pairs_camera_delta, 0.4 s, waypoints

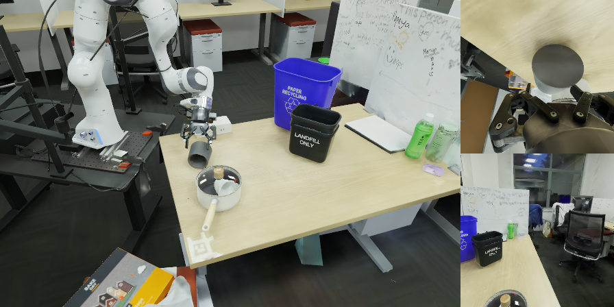R -138 -17 1245, -7 99 -12, 99 6 -9, 87. Camera 815, 0 -80 -60

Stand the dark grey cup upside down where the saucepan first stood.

position x=+6 y=+14 z=+5 rotation rx=-0.6 ry=-0.1 rz=+0.5 grip=-1
